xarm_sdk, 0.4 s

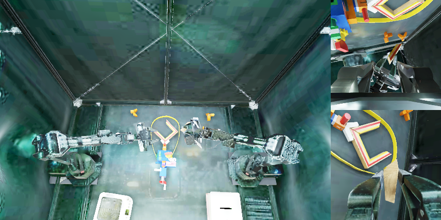R 196 -110 139, 38 69 -61, 70 22 68, 17. L 144 51 172, 23 -88 -42, 96 14 25, 39. Camera -226 20 1231, 44 -2 -90, 1 -100 2
right.set_servo_cartesian([196.4, -110.1, 138.8, 132.2, -24.0, 131.3])
right.set_gripper_position(277)
left.set_servo_cartesian([143.7, 50.6, 171.7, 149.3, 60.7, 70.6])
left.set_gripper_position(636)

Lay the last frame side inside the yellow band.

right.set_servo_cartesian([188.3, -60.5, 163.9, 126.6, -43.2, 133.6])
right.set_gripper_position(0)
left.set_servo_cartesian([142.0, 44.0, 145.7, 140.4, 73.0, 55.8])
left.set_gripper_position(653)
